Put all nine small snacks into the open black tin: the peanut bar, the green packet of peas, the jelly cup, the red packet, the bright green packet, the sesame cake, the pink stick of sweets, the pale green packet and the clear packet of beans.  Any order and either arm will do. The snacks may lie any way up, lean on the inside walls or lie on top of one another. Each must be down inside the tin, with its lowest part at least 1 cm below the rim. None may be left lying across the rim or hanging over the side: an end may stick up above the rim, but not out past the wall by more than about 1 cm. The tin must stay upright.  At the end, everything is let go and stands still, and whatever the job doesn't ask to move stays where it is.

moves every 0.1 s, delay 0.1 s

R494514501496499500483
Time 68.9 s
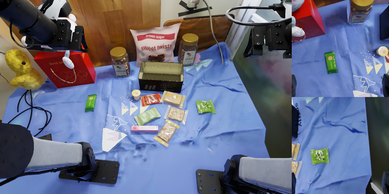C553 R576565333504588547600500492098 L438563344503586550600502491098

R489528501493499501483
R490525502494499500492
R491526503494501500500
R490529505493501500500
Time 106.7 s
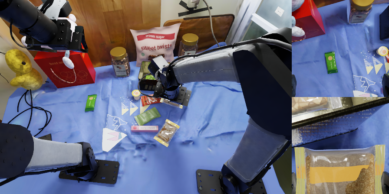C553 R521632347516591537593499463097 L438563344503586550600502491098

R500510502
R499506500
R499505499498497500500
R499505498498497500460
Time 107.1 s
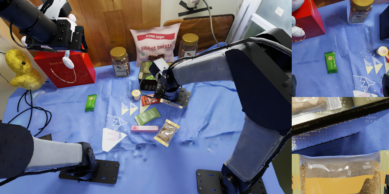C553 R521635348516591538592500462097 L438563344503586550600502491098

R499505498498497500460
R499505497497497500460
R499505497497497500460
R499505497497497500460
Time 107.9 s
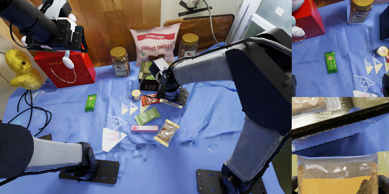C553 R522635348516591538593499462079 L438563344503586550600502491098

R484426493502493504490
R482421495502492504490
R483424495501491504490
R486440513499492503490
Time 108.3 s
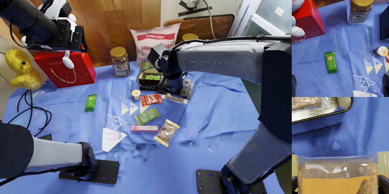C553 R523617342519594529594491466079 L438563344503586550600502491098

R487453530498492502490
R488470532498493502490
R492486534497493501490
R492489536497492501490
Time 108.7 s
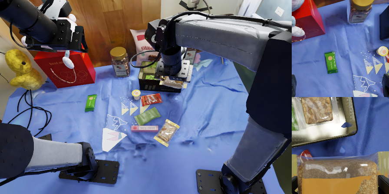C553 R521605349519595526595490471078 L438563344503586550600502491098

R490487541498492502490
R491490542498492502490
R490494542498491502490
R491496540499491502490
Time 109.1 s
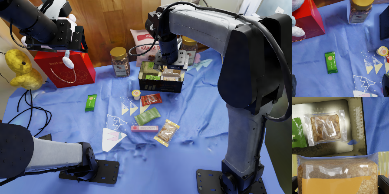C553 R519605363518596523596487475078 L438563344503586550600502491098

R491506535499491502490
R491514530499492502490
R491519526498492502490
R492522516498493502490
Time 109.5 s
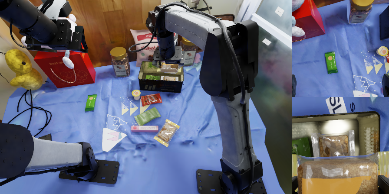C553 R518611373518596520597486481078 L438563344503586550600502491098

R493520508499495503490
R494516501499496503490
R496517496497497501490
R497514496497498501490
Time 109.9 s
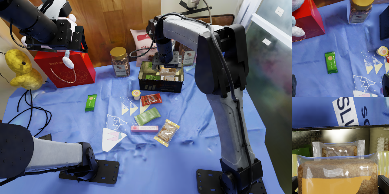C553 R518619376517597519598486485078 L438563344503586550600502491098

R497511498498498501490
R496510498498498502490
R496509499498498502490
R495509500499498502490
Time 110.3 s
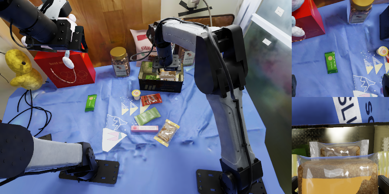C553 R518623376517597518598486485078 L438563344503586550600502491098

R495510500
R496510500
R496508499498498502490
R496505499498498502490
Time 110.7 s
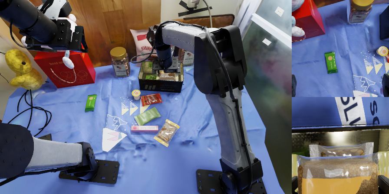C553 R517626376517597518598486485078 L438563344503586550600502491098

R496502499
R496501499
R496500499
R496500499
R496500500
R496500500
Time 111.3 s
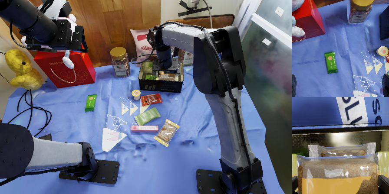C553 R517627376516597517598486486078 L438563344503586550600502491098

R496500500
R497499500
R497499500
R497499500
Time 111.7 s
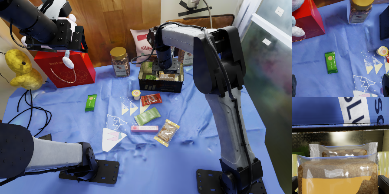C553 R517627376516597517598487486078 L438563344503586550600502491098

R498499500
R498499500
R498499500
R498499500
R498499500
R498499500
R498499500
R498499500
R498498500
R498499500
R498499501
R499499501
R499498501
R499498501
R499498501501500500514
R499498501501500500511
